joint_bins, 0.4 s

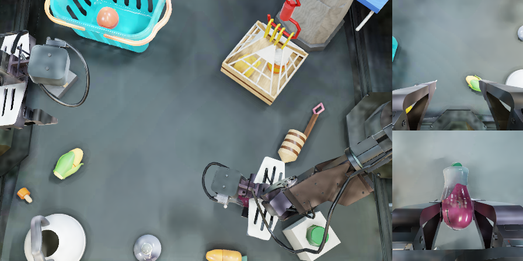R joints 30 6 29 -15 45 56, -152 -132 55, 8 24 -97, 96 -28 1, 30. L joints 0 -35 30 0 76 -1, 0 231 240, 0 -34 -94, -100 1 0, 61. Camera -242 -14 848, 29 0 -96, 0 -100 0

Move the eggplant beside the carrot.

126 154 90 126 148 160 0 128 128 128 128 128 128 255
